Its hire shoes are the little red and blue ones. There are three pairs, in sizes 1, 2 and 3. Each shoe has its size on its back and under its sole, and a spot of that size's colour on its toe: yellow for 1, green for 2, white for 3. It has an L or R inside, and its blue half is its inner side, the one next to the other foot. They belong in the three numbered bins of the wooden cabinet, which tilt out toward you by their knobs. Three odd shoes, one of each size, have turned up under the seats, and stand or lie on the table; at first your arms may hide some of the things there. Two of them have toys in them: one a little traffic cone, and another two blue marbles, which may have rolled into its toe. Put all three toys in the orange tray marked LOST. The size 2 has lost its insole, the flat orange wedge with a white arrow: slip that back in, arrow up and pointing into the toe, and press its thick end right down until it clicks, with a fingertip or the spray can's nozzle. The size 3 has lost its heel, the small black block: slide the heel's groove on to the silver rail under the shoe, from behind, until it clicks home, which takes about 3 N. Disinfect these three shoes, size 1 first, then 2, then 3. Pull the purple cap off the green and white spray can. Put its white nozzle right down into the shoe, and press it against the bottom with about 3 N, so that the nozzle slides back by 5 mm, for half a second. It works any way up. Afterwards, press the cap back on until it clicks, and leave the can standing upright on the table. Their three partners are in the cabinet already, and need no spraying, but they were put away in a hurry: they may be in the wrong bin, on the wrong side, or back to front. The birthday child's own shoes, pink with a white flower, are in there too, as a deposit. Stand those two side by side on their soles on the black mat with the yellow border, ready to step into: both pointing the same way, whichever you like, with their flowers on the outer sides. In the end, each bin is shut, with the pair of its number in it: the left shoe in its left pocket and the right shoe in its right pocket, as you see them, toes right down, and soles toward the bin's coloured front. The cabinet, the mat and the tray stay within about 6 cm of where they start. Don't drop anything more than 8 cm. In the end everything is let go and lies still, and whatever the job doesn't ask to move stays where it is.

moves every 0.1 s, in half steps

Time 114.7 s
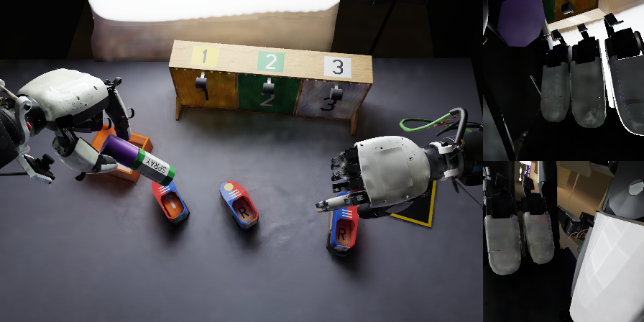C566 R541643297468575443591541502061 L454627315576560477527503596030

R530548529477514474500 L461500519533494524490
R527552526477512472500 L459500520531496527490
R525554524477512472500 L455502522530496529490
R518554523477514474500 L448504526530498531490
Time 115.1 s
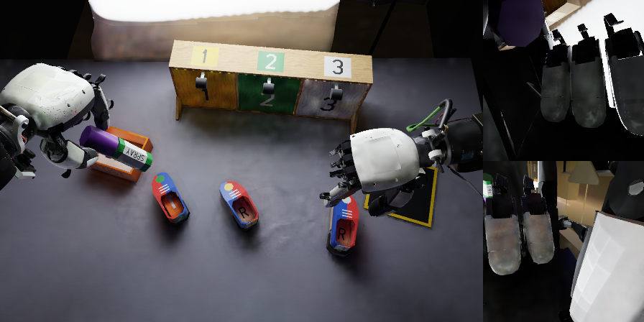C566 R547653301477570432597521488061 L445627320564576493525488596030

R516556519477514474500 L442506529528500533490
R511560516477512474500 L443510531524504532490
R504562513477512474500 L445514532523510535490
R497540509485508484500 L445516532521516535490
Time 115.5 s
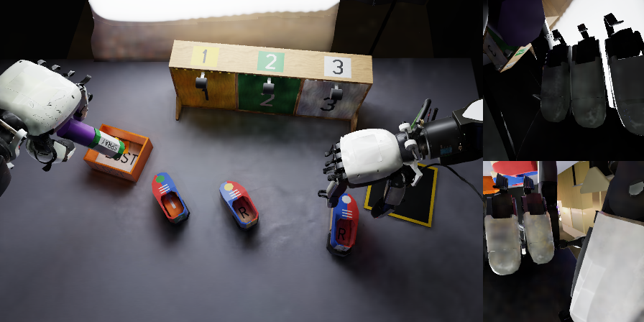C566 R550664304482562424597501478061 L434630325547588504531479593030

R492516503495502497500 L441518531520522541490
R494502501 L446520528515522536490
L448522528510524535490
L452526525508528531490
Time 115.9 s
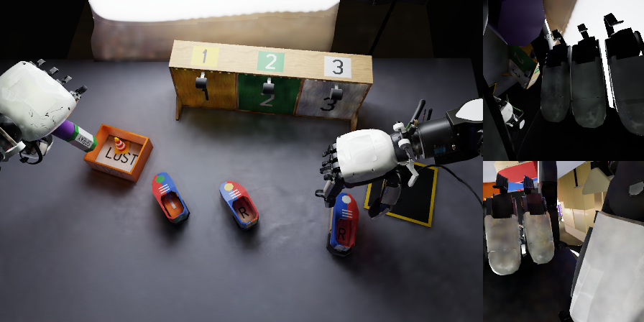C566 R550665304482561423597500477061 L425634330526596507549481585030

L454528525505530530490
L453534523501532528490
L456538524501532526490
L459548522498536525490
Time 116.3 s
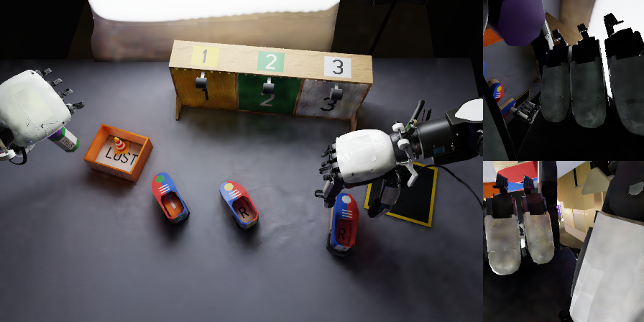C566 R550665304482561423597500477061 L417641334510599503569491572030

L466550516497536519490
L477536510498524513490
L487532506497518509490
L493528505499518504490
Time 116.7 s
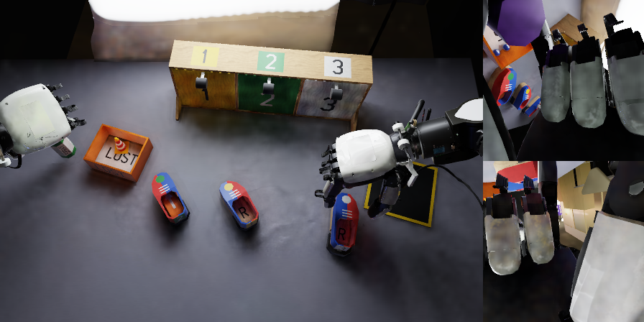C566 R550665304482561423597500477061 L413649335503600500580498560030

L493528505499518504490
L492528503499516504490
L494516503501510504490
L496512503
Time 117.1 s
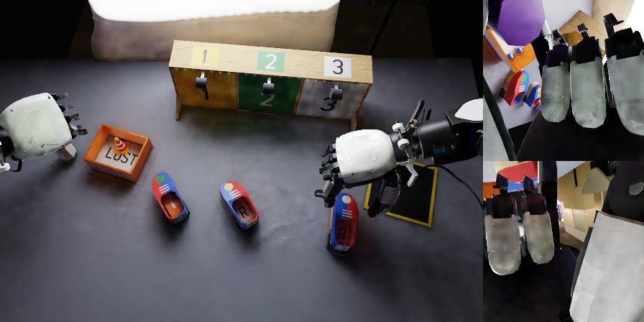C566 R550665304482561423597500477061 L413654335502600498585500553030

L498510502
L498514502
L498516500
L498516500502502500490
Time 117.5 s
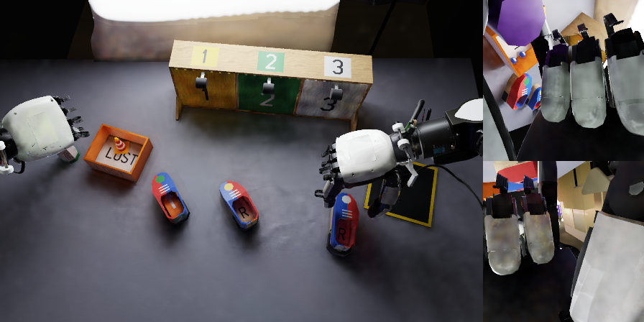C566 R550665304482561423597500477061 L412656336501600499585499553030

L498510500
L500506500
L500506498
L500504498
L502504498
L502506498
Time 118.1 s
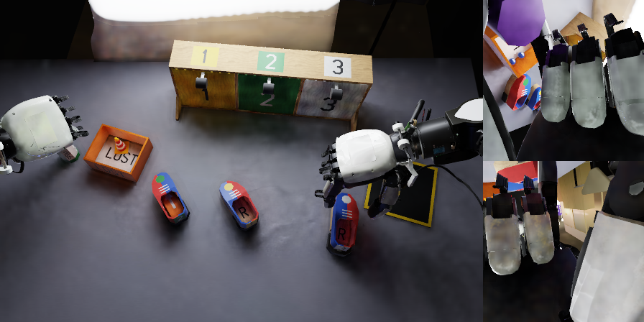C566 R550665304482561423597500477061 L412656336502600500585498553030

L500504498
hold
L502504498
L502504498
hold
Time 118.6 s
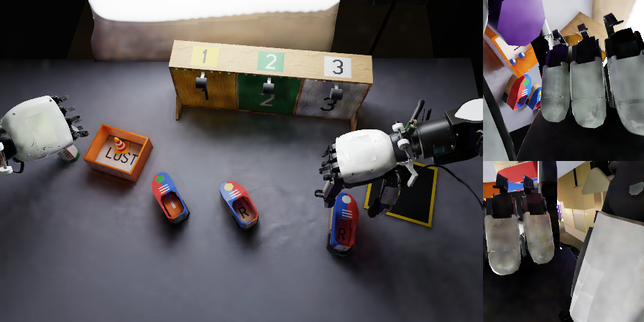C566 R550665304482561423597500477061 L412656336502600501585498553030

R499520494 L500502500498502500529
R498540490502498500500 L500502500498502500529
R499550486 L500502500500500500522
R499544486 L500496502502500500514
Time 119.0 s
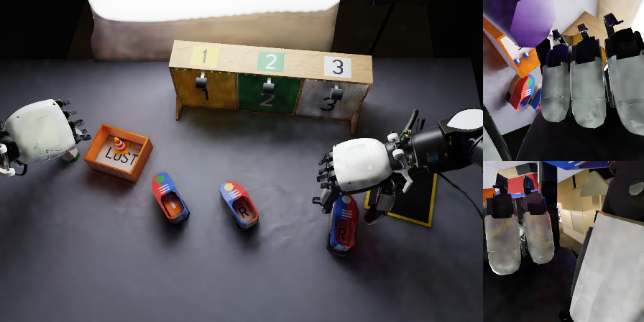C566 R549671303483562423598501479061 L413658336502600499586499552046

R499526494498500500461 L498494502502500500509
R502512498498500500461 L498494502500500500506
R502502500500500500472 L498494502500500500505
R502500500500500500485 L498496502
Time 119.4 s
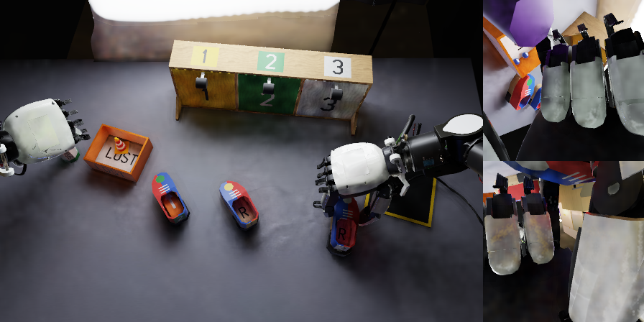C566 R549673302483561423598501478043 L412657336501600499585499552049

R500500500500500500486
R500500502502500500486
R500492498514498497490 L502470500
R497482496523494494490 L500440500
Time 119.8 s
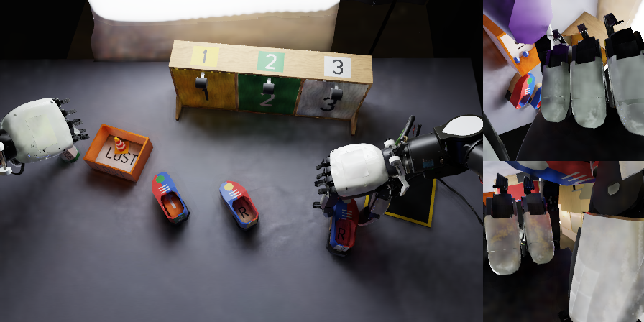C566 R549673302485565426598500480042 L412655335501600498586500552050

R497480492523494494490 L499432504
R495478493522494498490 L514432508506506499500
R496478491522494498490 L533438504507514495500
R496478491524494498490 L545438502509520492500
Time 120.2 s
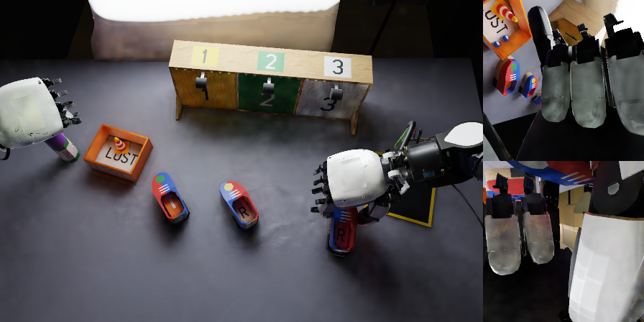C566 R548670301490575435599500485042 L414643336502600501587498549050

R496480489524494498490 L556452504508520490494
R498480488522494498490 L567464508510520486494
R497482486522494498490 L575474509509522484500
R498486490516496497490 L558486504506518489500
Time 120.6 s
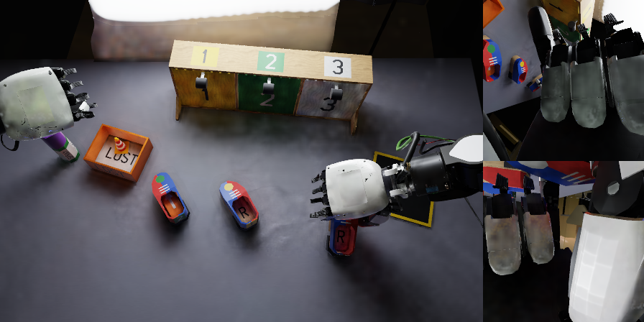C566 R547668299495586449600500490042 L427635338511599506593487534049

R500488488516498497490 L558490506504516491500
R498488488520496498490 L567488510505518493500
R499486484522494498490 L578484514508522490500
R501490486514496499490 L555490510507514493500
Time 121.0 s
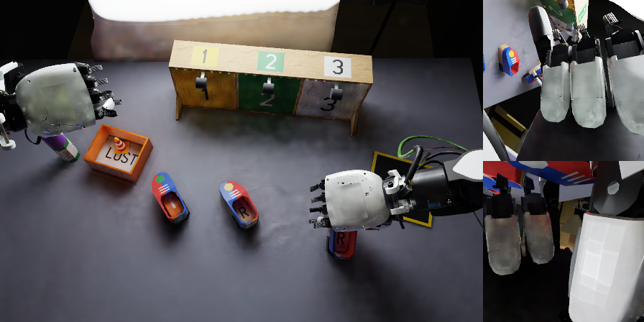C566 R546666298498592461600500494042 L439633339517598508596481523049

R501490486512498500490 L552494509503514495500
R500490488518496499490 L563494509504518497500
R499488484522494498490 L576492515506520497500
R499490484514496499490 L559498510504514497500
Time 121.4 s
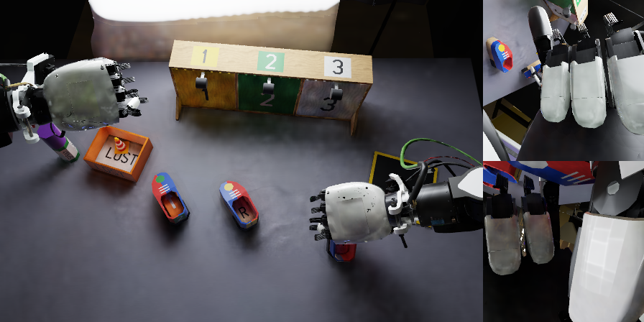C566 R546664296500596473600500498042 L450632341520598508597479512049

R501492484512498500490 L557500510502514500500
R501492486518496501490 L563500513503516504500
R501492482522496500490 L575498519505518503500
R503494483512498498490 L559500512502514502500
